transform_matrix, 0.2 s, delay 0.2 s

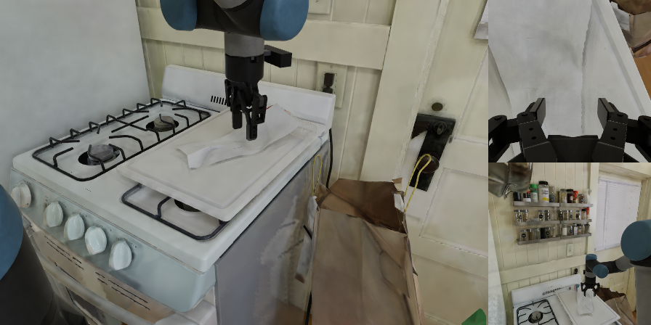R 504 -73 104, 0 0 -100, -66 -75 0, 56. Camera -89 -296 394, 80 30 -51, 35 -94 0
matrix: 0.754 -0.657 -0.002 0.504 -0.657 -0.754 0.004 -0.073 -0.004 -0.002 -1.000 0.104; gripper: 0.056

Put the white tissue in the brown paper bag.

matrix: 0.754 -0.657 -0.004 0.504 -0.657 -0.754 0.005 -0.073 -0.007 -0.001 -1.000 0.064
